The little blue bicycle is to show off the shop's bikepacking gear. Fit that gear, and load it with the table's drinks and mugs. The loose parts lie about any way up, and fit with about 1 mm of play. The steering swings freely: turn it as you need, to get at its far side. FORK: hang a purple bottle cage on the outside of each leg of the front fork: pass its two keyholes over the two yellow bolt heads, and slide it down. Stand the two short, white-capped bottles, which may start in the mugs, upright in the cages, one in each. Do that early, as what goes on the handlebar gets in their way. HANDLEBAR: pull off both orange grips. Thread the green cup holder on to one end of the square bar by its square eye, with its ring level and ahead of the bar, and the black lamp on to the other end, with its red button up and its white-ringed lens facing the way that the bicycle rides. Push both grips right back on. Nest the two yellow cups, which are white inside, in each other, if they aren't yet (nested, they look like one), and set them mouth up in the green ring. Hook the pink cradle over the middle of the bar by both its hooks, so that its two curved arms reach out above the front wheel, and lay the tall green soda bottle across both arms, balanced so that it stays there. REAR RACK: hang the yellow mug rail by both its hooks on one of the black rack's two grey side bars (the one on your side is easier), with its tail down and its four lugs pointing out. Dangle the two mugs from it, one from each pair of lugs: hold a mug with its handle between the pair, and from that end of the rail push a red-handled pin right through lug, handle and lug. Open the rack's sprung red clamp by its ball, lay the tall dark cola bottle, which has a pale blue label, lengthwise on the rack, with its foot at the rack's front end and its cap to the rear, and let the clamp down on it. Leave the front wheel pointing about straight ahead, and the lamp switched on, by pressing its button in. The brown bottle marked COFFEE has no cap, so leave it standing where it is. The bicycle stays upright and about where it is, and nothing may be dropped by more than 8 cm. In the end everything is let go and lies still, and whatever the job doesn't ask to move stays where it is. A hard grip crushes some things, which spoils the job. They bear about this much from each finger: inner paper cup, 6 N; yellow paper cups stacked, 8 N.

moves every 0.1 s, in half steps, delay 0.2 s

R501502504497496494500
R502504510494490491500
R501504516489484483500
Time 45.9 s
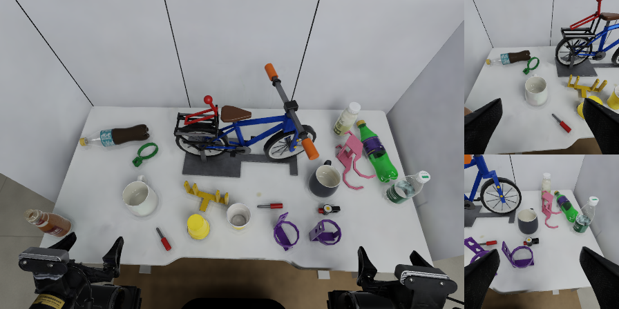C561 R581647274509547588599500490100 L425645281509548587600500490100

R501504522486478478500
R502502524487474472500
R500498526491470467500
R498492527494468464500
R494490527497466466500
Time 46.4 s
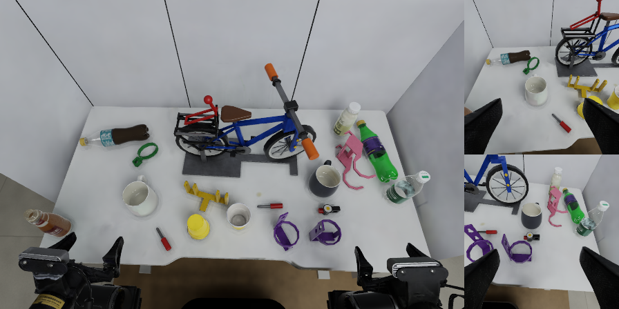C561 R580649277501554584599487507100 L425645281509548587600500490100

R492486528499464466500
R490484528499464466500
R488484528501466465500
R486486527501466467500
R482486527501466467500
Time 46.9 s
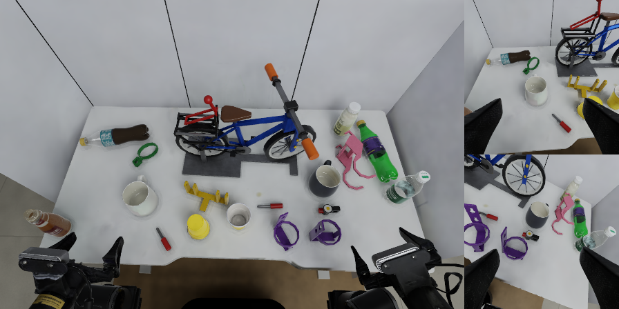C561 R577649281492558581589467533100 L425645281509548587600500490100

R480488527501464467500
R478490528501466465500
R478494526500466464500
R476498526500468464500
R471500525500468464500
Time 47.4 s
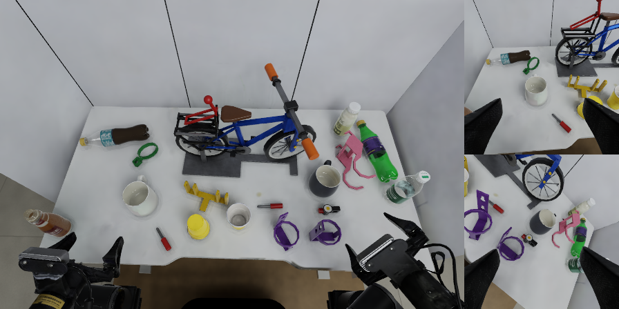C561 R573648285484561578571452552100 L425645281509548587600500490100

R471504525500468464500
R469506523500468464500
R465506522500468464500
R463508522500466464500
R459510521500466464500
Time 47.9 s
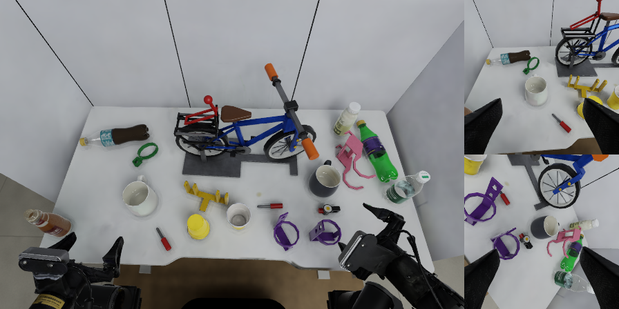C561 R566651289483567572540438567100 L425645281509548587600500490100

R456512517501466465500
R455516513501468467500
R459518512503468465500
R463522510502468463500
R463526508502468461500
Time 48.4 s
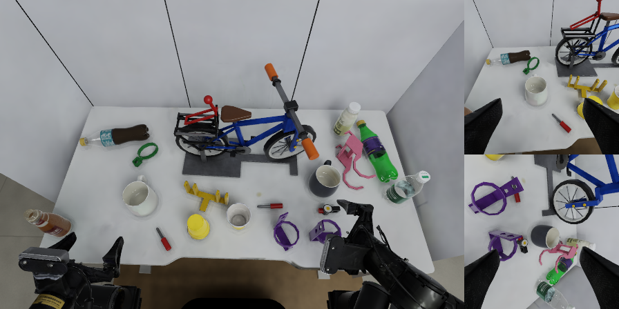C561 R557655291482572567508433574100 L425645281509548587600500490100

R464528506502468461500
R464530504504468461500
R466532501504468461500
R468534501504470461500
R469534499504470461500
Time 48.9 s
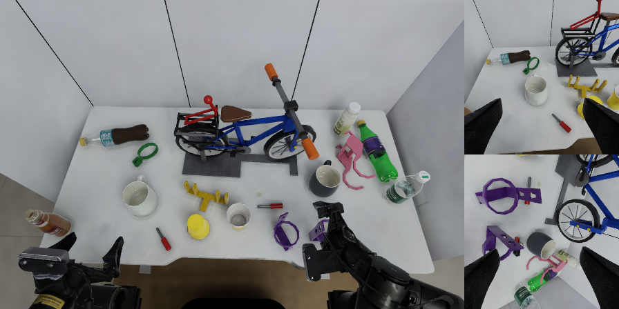C561 R549660291486576564474435571100 L425645281509548587600500490100

R471536496504468461500
R475536496504468461500
R475536496506468461500
R475536494506468461500
R476536492506468461500
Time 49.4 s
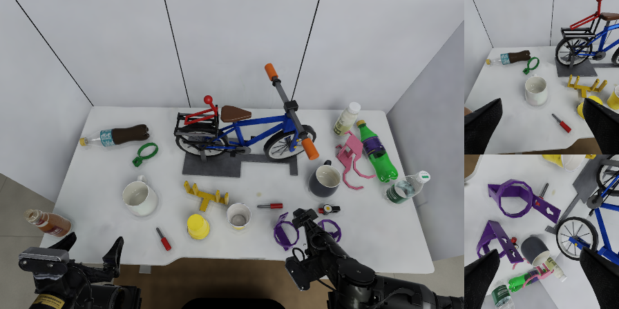C561 R544668290492578562444445562100 L425645281509548587600500490100

R478536491506468463500
R480536491506466461500
R483536493506466461500
R485538492506466461500
R487538492508468462500
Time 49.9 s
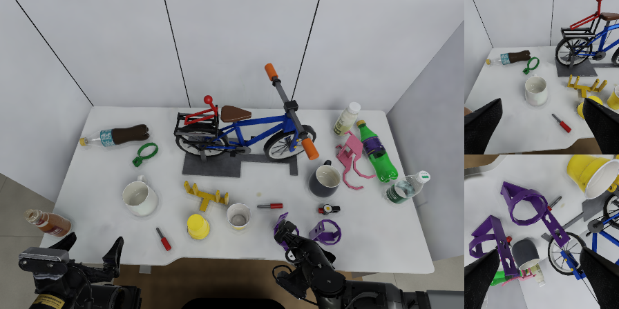C561 R539674287497578563422459547100 L425645281509548587600500490100

R489538492508468462500
R491536491508468460500
R493536493508468460500
R495534495508470462500
R498532498509472466500
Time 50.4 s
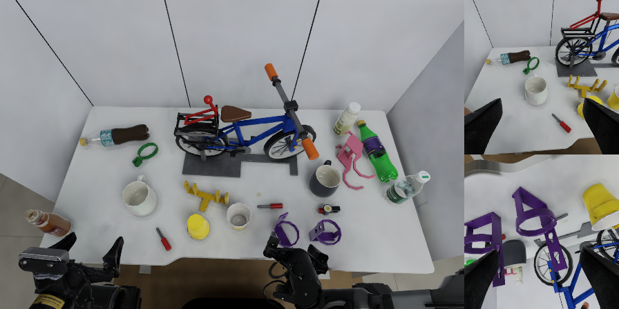C561 R536683284504575566405482525100 L425645281509548587600500490100

R498522502506480477500
R501518508504488485500
R502516512503492491500
R502516514503494493500
R504516515503496493500
